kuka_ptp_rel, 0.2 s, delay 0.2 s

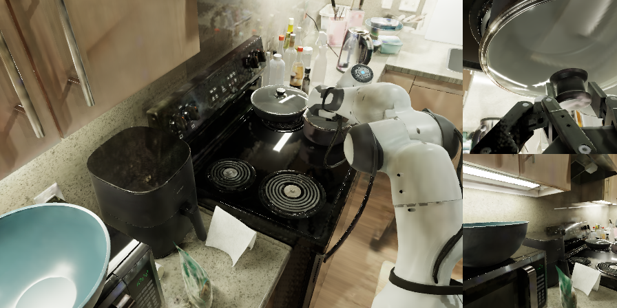R joints -44 49 -10 -75 21 161 -12, 553 -701 188, 40 -48 -78, 79 62 3, 40. Camera 110 444 923, 49 -59 -64, -77 -64 0

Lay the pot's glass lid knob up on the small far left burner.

PTP_REL {A1 0.93, A2 -3.64, A3 0.15, A4 -2.96, A5 -1.21, A6 -0.67, A7 -0.22}
GRIP(0.1)
